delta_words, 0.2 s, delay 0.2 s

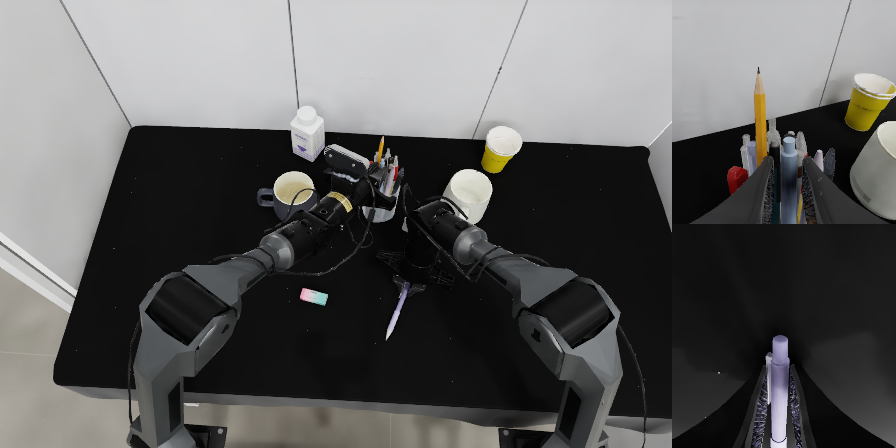R 146 886 341, -5 99 -12, 92 0 -39, 11. L 85 750 524, 56 30 77, 82 -16 -54, 15. Camera 900, 1 88 48, 100 -1 0

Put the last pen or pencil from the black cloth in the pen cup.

R down 3 tipaway 0 close 11 L right 4 down 9 near 2 cw 1 open 6
